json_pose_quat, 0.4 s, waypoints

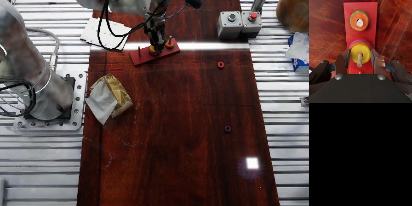R 358 197 41, 1 1 -100, 36 -93 -1, 40. Camera 360 -353 847, -1 38 -93, 100 0 0
{"arm": {"position": [0.358, 0.197, 0.041], "rotation": [0.004, -0.983, -0.182, -0.004], "gripper": 0.040}}

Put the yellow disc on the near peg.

{"arm": {"position": [0.361, 0.198, 0.053], "rotation": [0.003, -0.983, -0.183, -0.003], "gripper": 0.000}}
